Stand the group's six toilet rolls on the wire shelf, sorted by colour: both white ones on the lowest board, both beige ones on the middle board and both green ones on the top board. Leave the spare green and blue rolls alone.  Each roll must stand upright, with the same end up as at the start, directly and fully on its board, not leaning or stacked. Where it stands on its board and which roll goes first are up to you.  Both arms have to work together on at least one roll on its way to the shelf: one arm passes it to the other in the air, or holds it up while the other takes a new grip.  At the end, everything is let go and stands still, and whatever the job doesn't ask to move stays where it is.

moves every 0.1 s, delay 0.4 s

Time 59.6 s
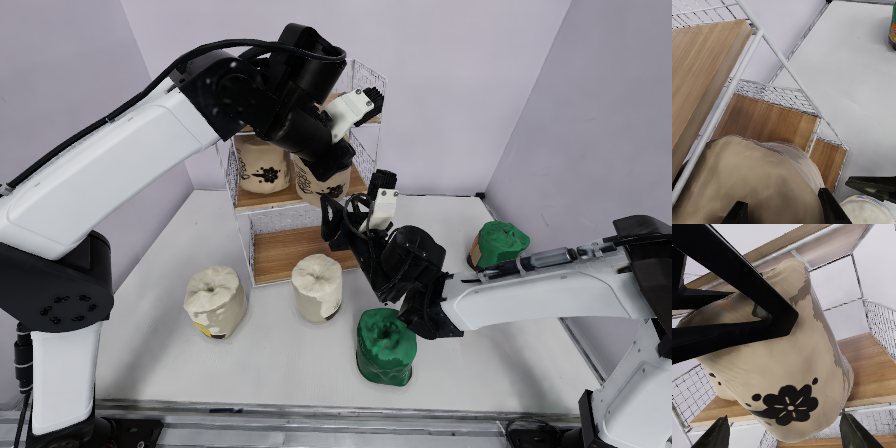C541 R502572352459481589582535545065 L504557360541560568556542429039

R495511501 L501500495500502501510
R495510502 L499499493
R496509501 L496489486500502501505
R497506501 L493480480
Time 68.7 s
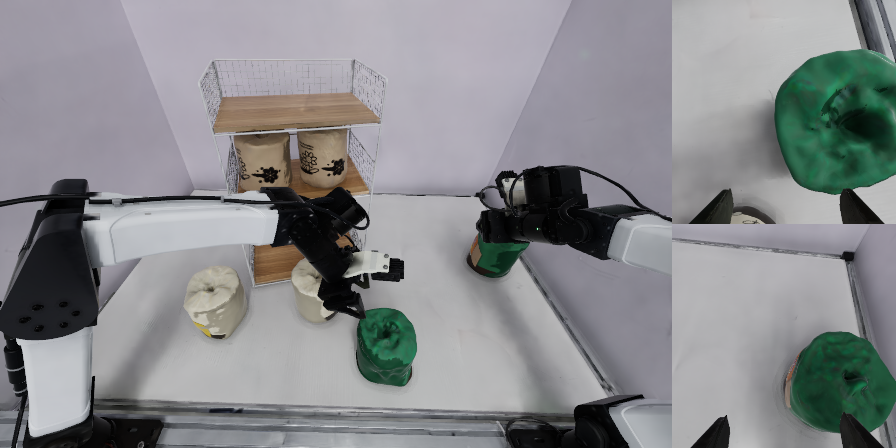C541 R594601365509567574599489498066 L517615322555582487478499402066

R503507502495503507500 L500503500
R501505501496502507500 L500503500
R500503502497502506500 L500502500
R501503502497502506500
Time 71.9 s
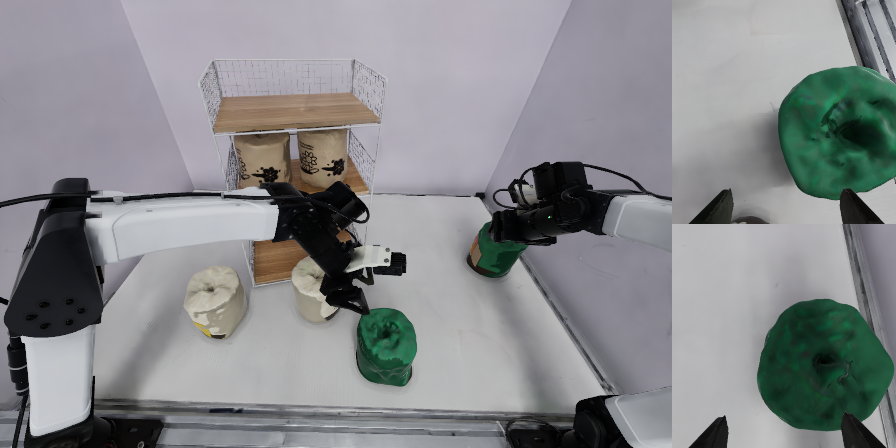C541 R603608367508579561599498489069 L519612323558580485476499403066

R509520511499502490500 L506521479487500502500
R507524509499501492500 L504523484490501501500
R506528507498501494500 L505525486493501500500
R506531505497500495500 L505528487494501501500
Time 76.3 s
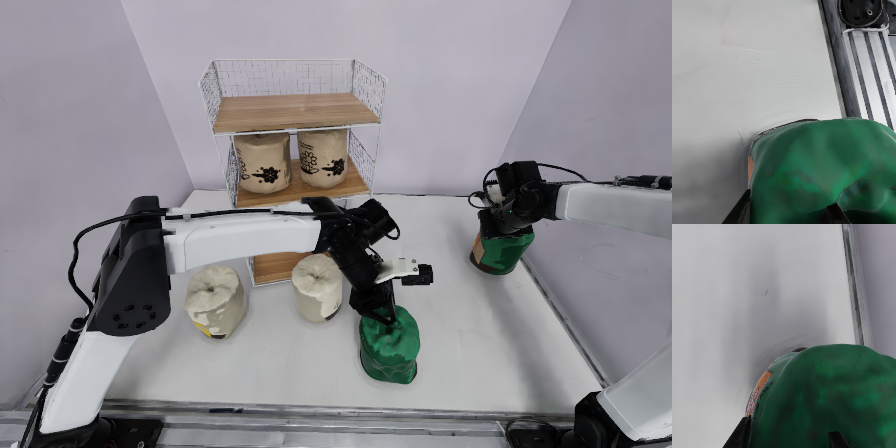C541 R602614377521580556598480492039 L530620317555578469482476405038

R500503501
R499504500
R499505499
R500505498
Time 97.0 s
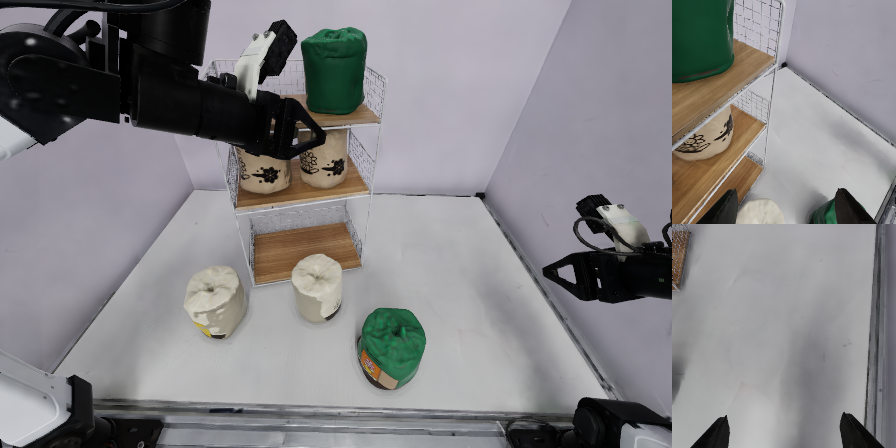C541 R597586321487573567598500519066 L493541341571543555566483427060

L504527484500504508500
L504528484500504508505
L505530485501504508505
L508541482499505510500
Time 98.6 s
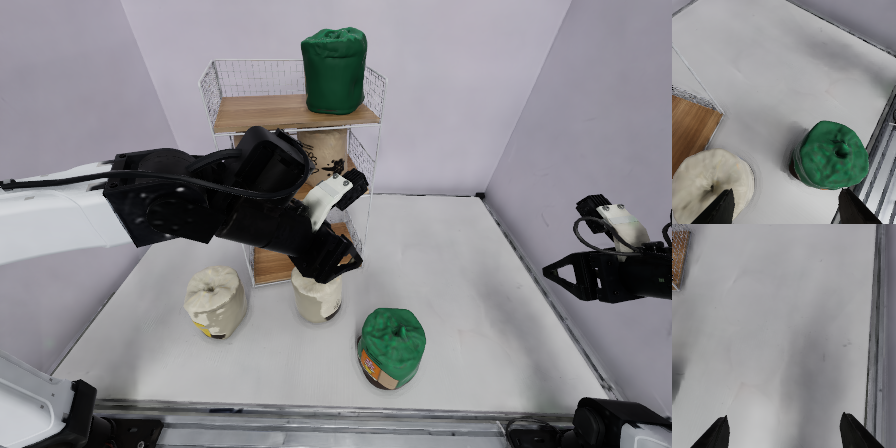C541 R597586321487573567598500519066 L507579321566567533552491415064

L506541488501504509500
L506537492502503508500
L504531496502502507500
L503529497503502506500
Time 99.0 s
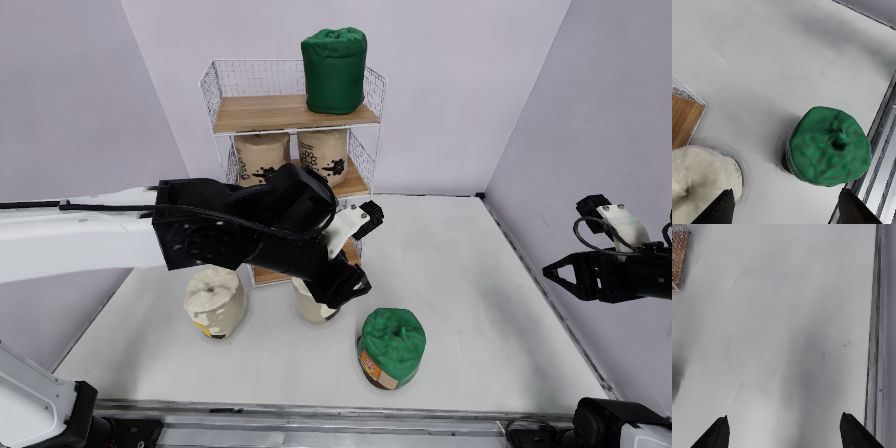C541 R597586321487573567598500519066 L511590317563572529548493413064

L501529497503502506500
L500526496502502506500
L499523497502501506500
L498520497502501506500
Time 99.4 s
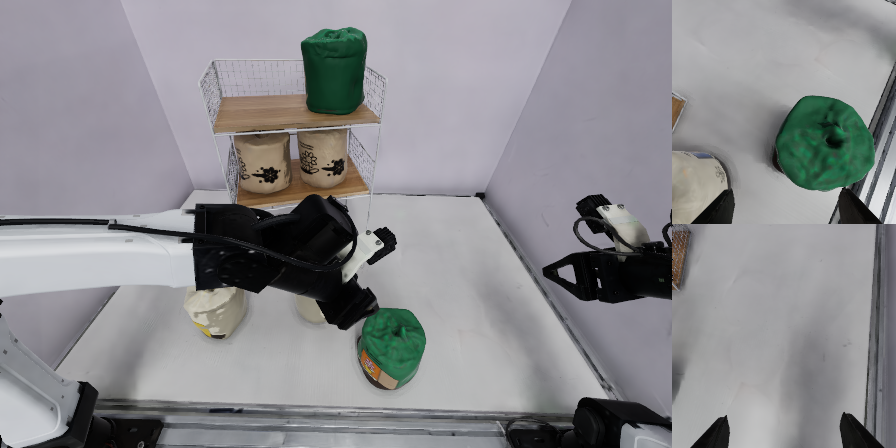C541 R597586321487573567598500519066 L514598315561574526546494411064

L497519497502501506500
L497519497502501506500
L497519498502501505500
L496517498502501505500
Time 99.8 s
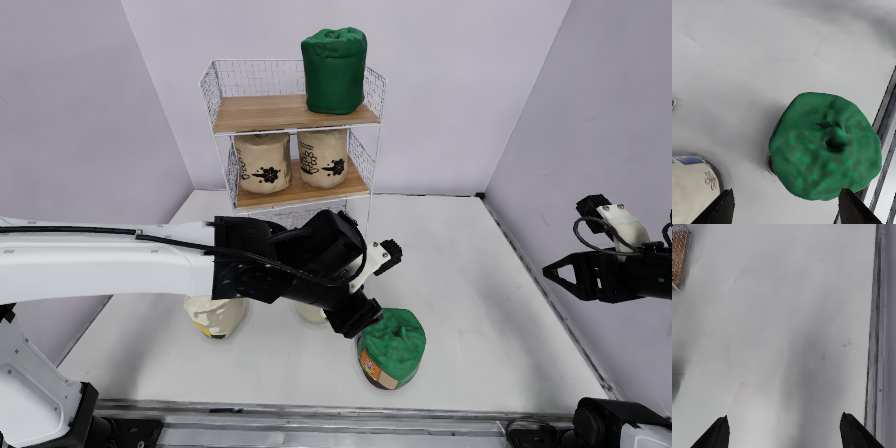C541 R597586321487573567598500519066 L517603314560576526544495410064

L495514499502500505500
L493513498502500505500
L492512498502500505500
L492512498502500505500
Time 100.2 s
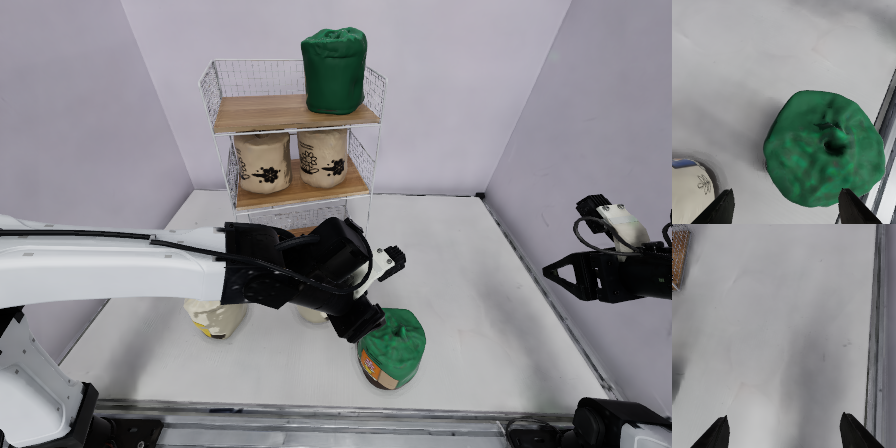C541 R597586321487573567598500519066 L518606313560576525543496410064

L492512499502500505500
L492511499502500505500
L494508499501500504500
L496504500
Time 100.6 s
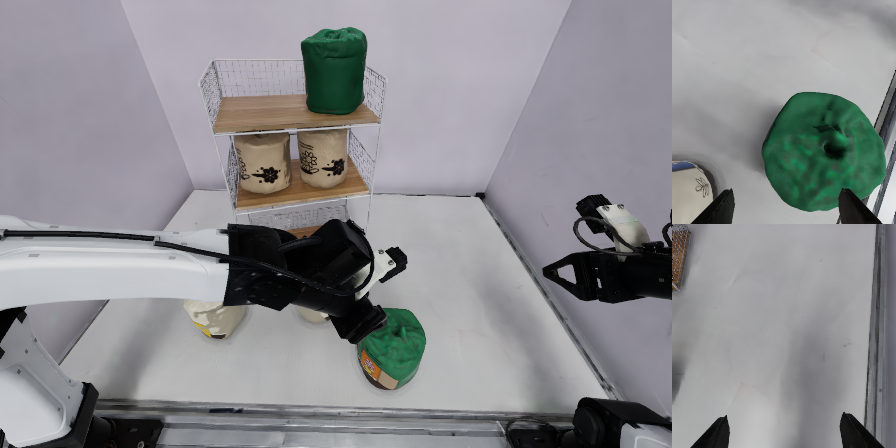C541 R597586321487573567598500519066 L519606313560576525543496410064

L497503499
L497503499
L497503499
L498502499
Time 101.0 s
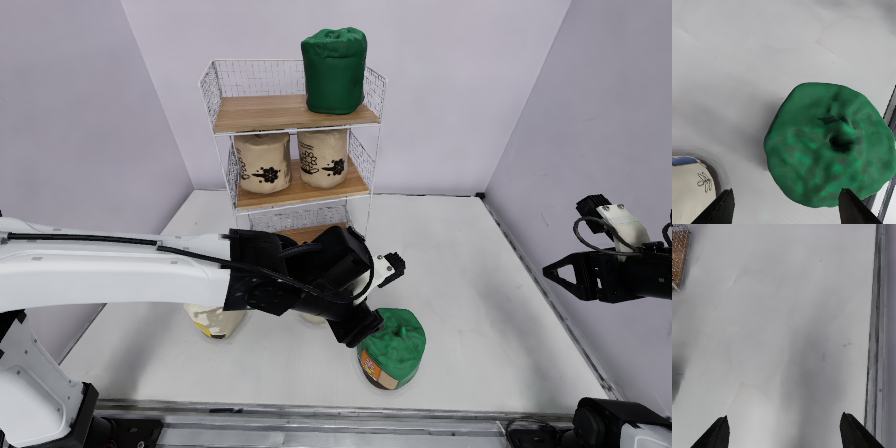C541 R597586321487573567598500519066 L517608313558577527543499410064

hold
hold
hold
hold
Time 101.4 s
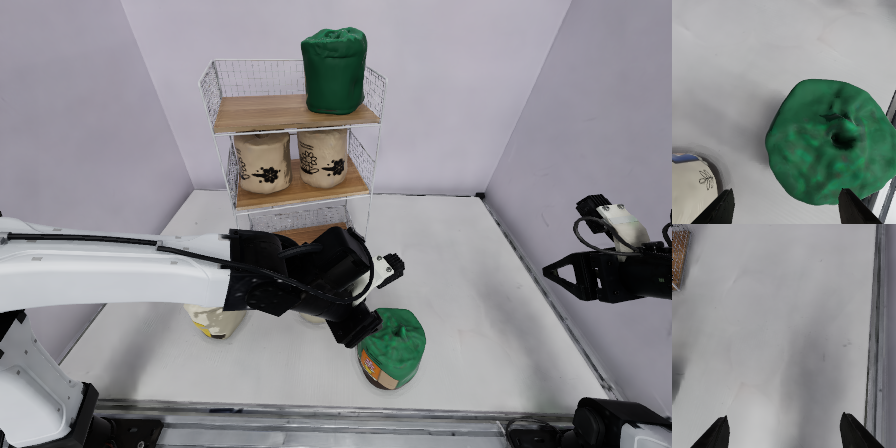C541 R597586321487573567598500519066 L517609313557578527543500410064

hold
L507502502496500497510
L514504504491501495510
L522506507486500492510
L529502510483500489505
L530497511485499487500
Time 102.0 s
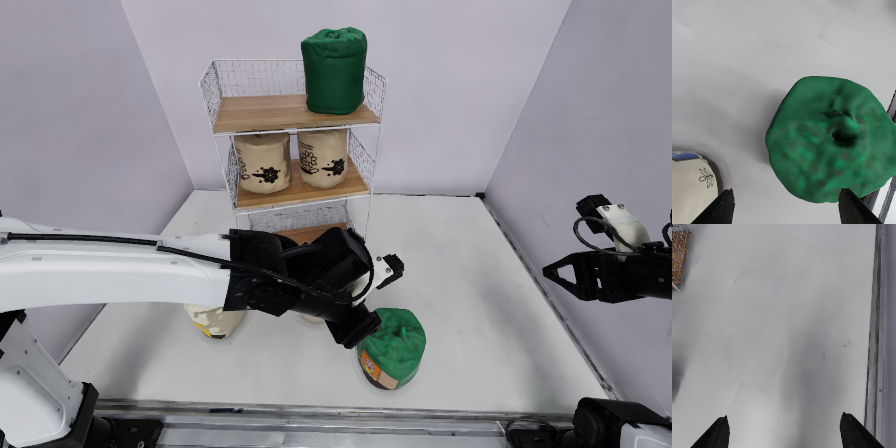C541 R597586321487573567598500519066 L516609313556578527543500410066

L528493508489499486500
L523497503493500488500
L520503502496500490500
L517508503497500492500
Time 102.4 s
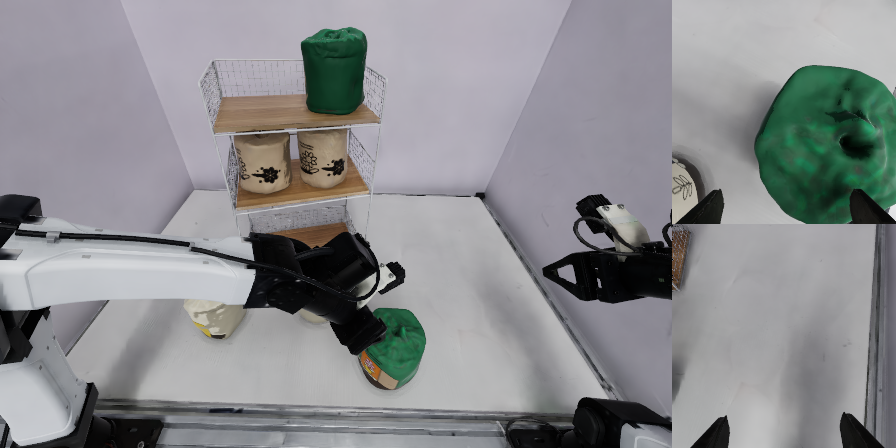C541 R597586321487573567598500519066 L519617314555582518543491410078

L515511503497499494500
L513513503497499495500
L511515503497499497500
L507513501497499498500
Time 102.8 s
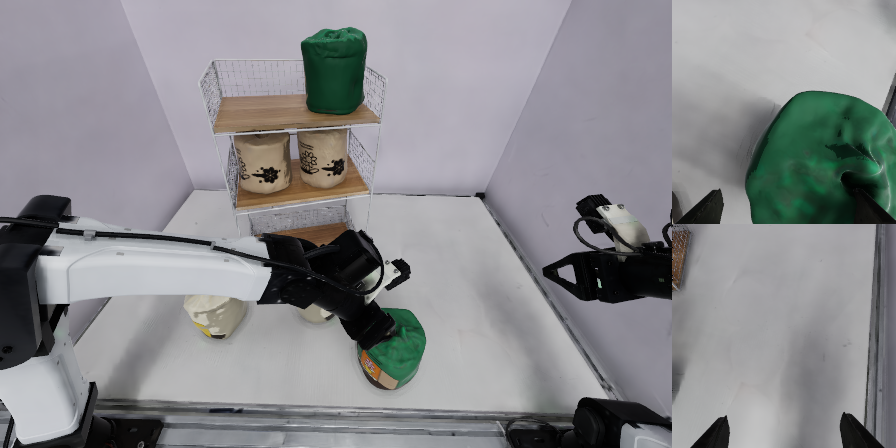C541 R597586321487573567598500519066 L524619315560579513542483411078

L503511500496500499500
L500509499496500500495
L499508499496500500495
L499508499496500501493
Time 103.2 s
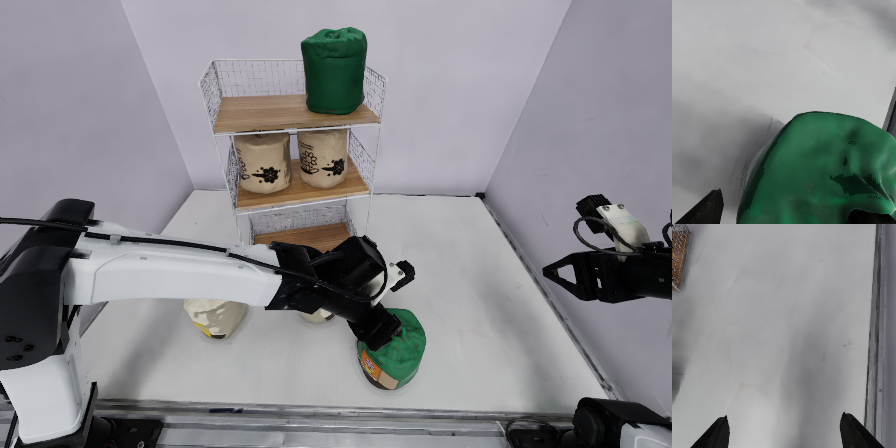C541 R597586321487573567598500519066 L528621316564576514541482411078

L498508500497499501493
L498507500497499501493
L497506502498499501493
L497506502499499502493
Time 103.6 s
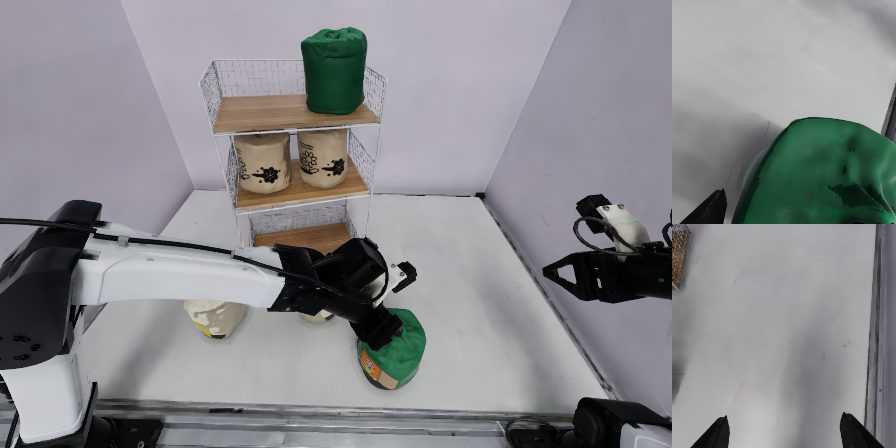C541 R597586321487573567598500519066 L529622316565575513541481411073

L497506501500499502493
L497506500500500502493
L497505499500500502493
L497504498500500502493
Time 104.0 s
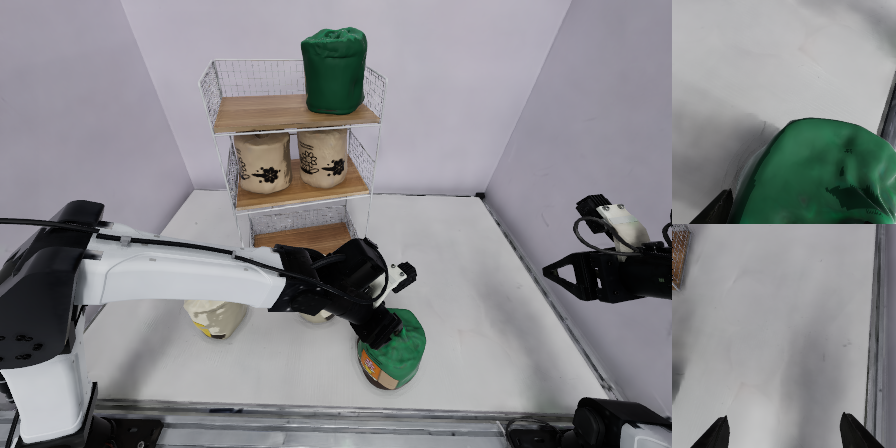C541 R597586321487573567598500519066 L529622316566575512541478411064

L497503498500500502493
L497503498500500502493
L497503498500500502493
L497503498500500502493
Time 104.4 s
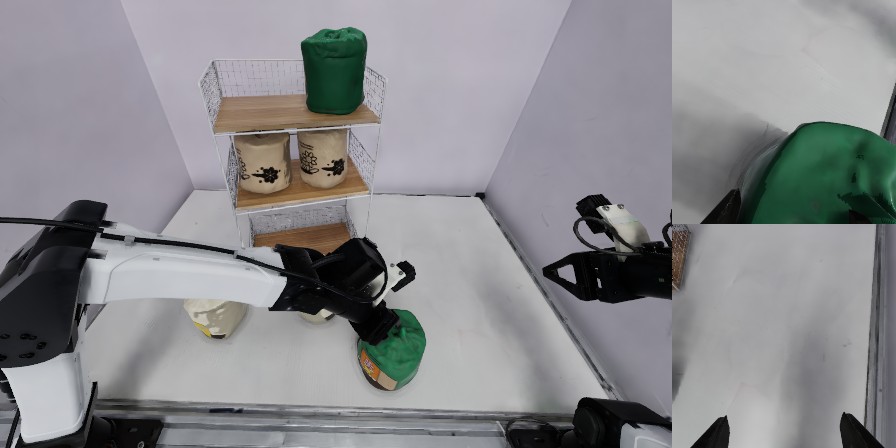C541 R597586321487573567598500519066 L529622317566574512542478412055

L497503498499500502493
L497502499499500502493
L497502499499500501495
L498501499500500501506
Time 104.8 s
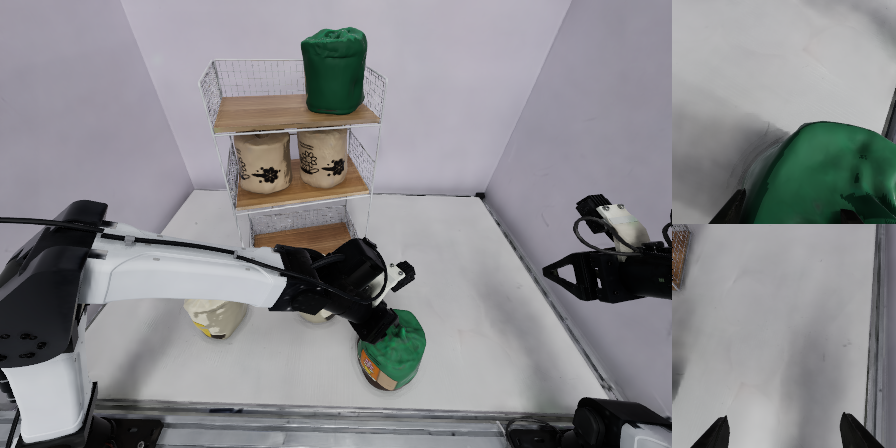C541 R597586321487573567598500519066 L529623317565575513542478412049

L498492499
L498483499
L498472500
L498462499
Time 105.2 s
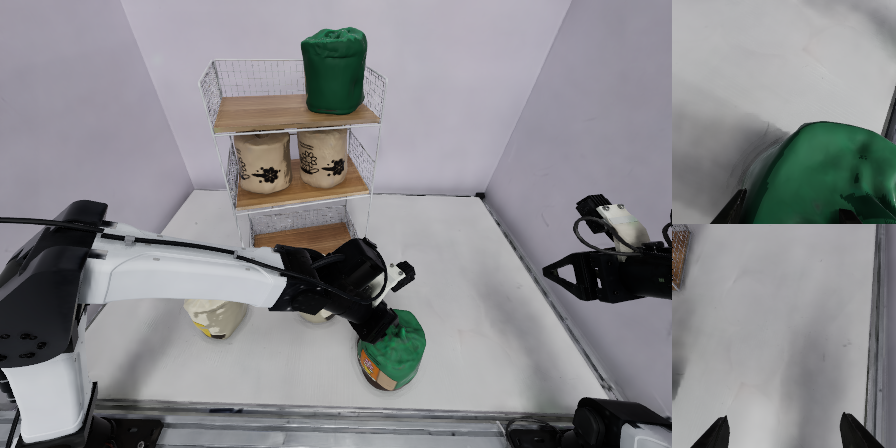C541 R597586321487573567598500519066 L529623317565575513542478412048

L501463500
L505463501501500495500
L510463503502500492500
L512462504503500491500
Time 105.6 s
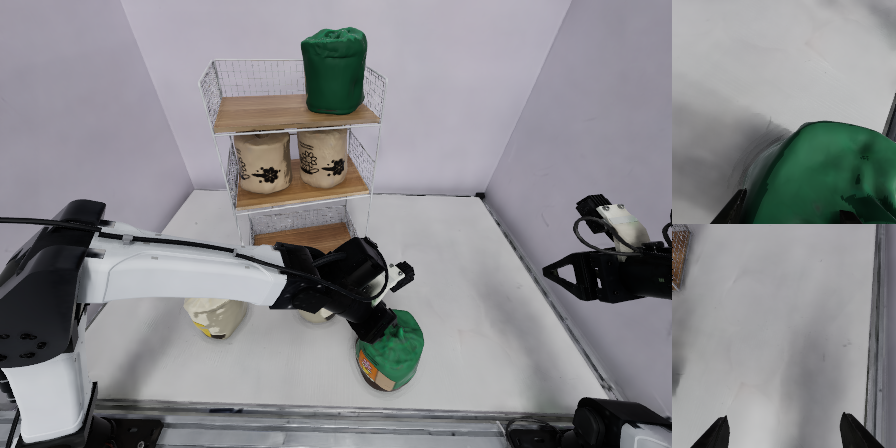C541 R597586321487573567598500519066 L527623316562578512543479412048

L513462503503501490500
L513462503503501490500
L515463504503501489500
L515464504503501489500
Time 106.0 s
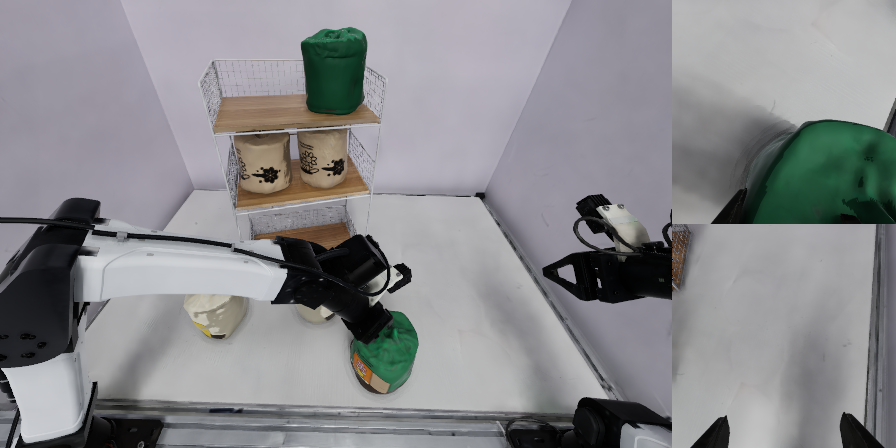C541 R597586321487573567598500519066 L525623316557581511544480413047

L514467503503501489500
L510474502502501491500
L508483501502501493500
L506493501501500496500
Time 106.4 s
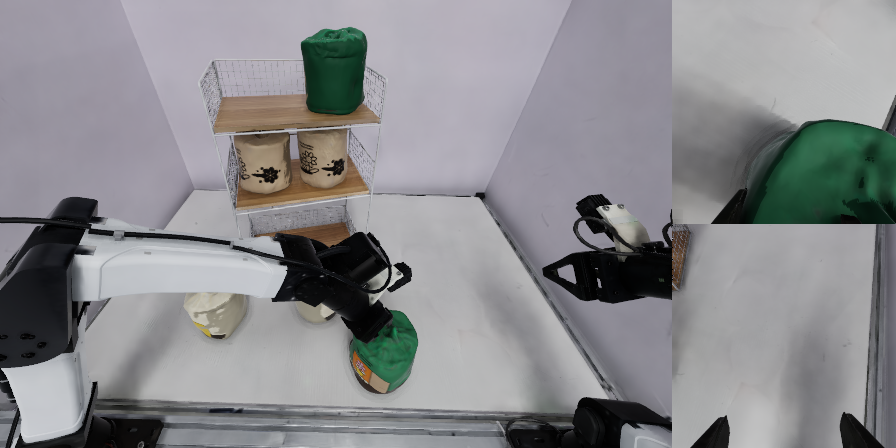C541 R597586322487573567598500519066 L525621316557582511545480413047

L504501500
L501504500
L500505501
L499506501
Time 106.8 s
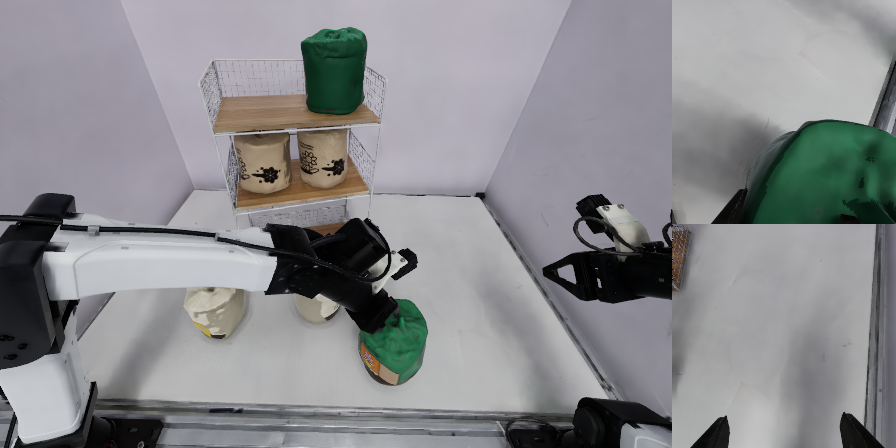C541 R597586322487573567598500519066 L527613316563577512542479412047

L499506500
L499506500
L499506500
L499506500
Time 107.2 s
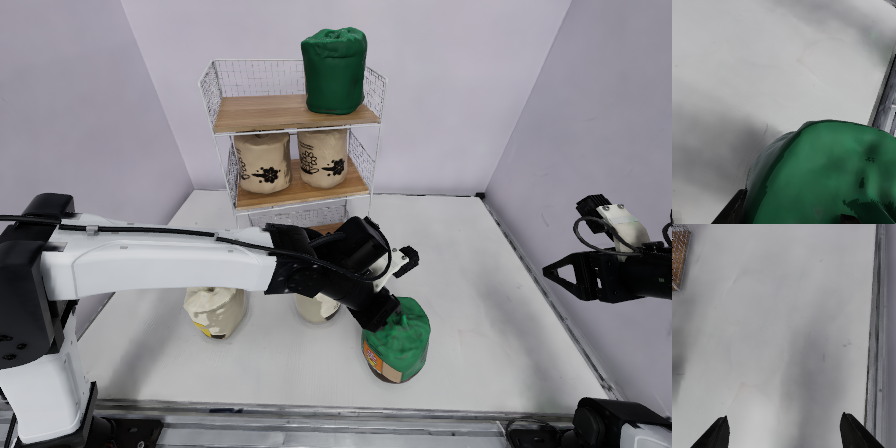C541 R597586322487573567598500519066 L528613316565575513542479412047

L499506500
L499505500
L499505500
L499505500
L499505500
L492492501502498502500
L485479502504495503500
L473459504508491503500
L464437504511488502500
L471436502510490499500
L468425503511490497500
L465427505512488498500
L456429505513486500500
L451425504514484500500
